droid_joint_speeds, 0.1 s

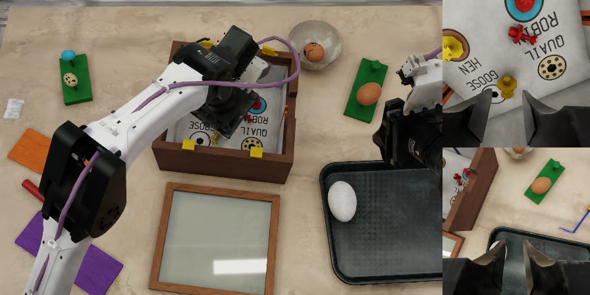R joints 2 61 54 -34 -10 -8, 305 -272 202, 74 19 -65, 25 -97 0, 25. L joints -38 135 119 -57 0 0, 394 4 58, 23 -18 -96, -61 -79 0, 43. Camera 0 2 855, 40 0 -92, -1 -100 0

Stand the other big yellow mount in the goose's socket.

[0.00, 0.00, 0.00, 0.00, 0.00, 0.00, 0.71, 0.01, 0.01, -0.09, 0.10, 0.04, 0.00, 0.52]
